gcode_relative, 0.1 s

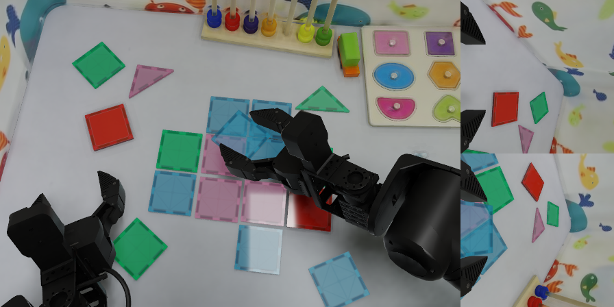R 452 56 57, 48 70 -52, 82 -57 -1, 74. L 320 305 85, 71 40 -57, 49 -87 0, 87. Camera 159 41 752, 34 4 -94, 10 -99 0

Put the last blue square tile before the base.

T1 G91 G1 X-26.2 Y5.0 Z-1.2 A0.0 B0.1 C4.8 S56.2
T2 G91 G1 X0.0 Y0.0 Z0.0 A0.0 B0.0 C0.0 S88.4
